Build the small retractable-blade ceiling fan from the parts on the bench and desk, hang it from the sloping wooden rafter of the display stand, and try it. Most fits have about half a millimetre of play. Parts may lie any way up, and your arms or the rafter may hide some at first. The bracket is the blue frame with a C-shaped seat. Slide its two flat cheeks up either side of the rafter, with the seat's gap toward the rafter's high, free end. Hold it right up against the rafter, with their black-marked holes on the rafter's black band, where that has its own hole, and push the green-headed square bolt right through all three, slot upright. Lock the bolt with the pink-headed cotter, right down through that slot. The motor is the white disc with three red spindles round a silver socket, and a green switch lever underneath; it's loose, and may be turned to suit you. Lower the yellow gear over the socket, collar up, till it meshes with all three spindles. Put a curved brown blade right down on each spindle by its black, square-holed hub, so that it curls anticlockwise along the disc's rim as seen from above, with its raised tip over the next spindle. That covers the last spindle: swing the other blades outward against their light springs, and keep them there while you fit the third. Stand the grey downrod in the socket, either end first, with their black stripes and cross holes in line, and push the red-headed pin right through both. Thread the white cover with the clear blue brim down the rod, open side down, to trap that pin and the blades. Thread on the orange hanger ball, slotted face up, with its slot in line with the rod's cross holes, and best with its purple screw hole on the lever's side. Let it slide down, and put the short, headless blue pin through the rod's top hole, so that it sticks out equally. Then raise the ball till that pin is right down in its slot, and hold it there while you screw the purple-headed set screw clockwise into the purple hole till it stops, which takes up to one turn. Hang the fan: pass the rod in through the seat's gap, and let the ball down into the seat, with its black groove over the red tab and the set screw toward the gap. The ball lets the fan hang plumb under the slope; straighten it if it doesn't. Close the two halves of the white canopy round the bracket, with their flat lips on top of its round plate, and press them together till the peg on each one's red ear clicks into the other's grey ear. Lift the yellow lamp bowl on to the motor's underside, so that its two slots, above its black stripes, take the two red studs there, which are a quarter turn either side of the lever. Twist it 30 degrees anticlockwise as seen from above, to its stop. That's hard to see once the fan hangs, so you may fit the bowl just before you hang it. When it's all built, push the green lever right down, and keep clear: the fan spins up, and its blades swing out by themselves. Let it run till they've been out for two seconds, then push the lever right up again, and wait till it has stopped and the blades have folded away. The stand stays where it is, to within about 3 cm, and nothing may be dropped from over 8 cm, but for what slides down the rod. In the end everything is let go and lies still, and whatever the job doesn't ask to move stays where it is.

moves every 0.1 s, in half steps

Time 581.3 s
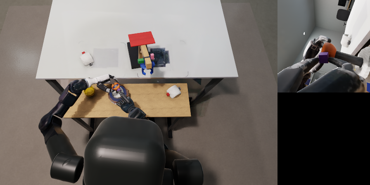C568 R471748354436480574504596529016e527758270 L466746361580552471536497593046e389730300

Re508500506
Re510500507
Re510500507
R498498498496500506490
R496498496493500510490
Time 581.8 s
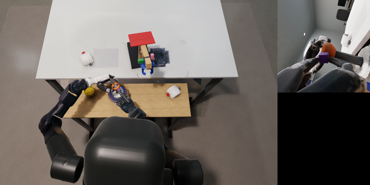C568 R471748354436480574502596528016e527758270 L466746361580552471536497593046e389730300

R496496496491498515490
R494496496489498517490e519500513
R496496498495500510490e529500518
R498496500
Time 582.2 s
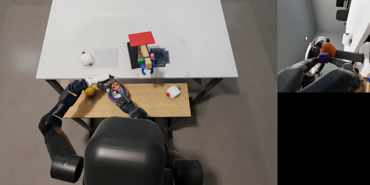C568 R471748354438479576494597523016e528758271 L466746361580552470536497593046e389730300

R496496500
R496496498
R496496498
R496496498
R496496498
R496496500
R496496498
R496496498
R496496498
R496496498
R496496500
R496496498494500506490
R496494498491500511490
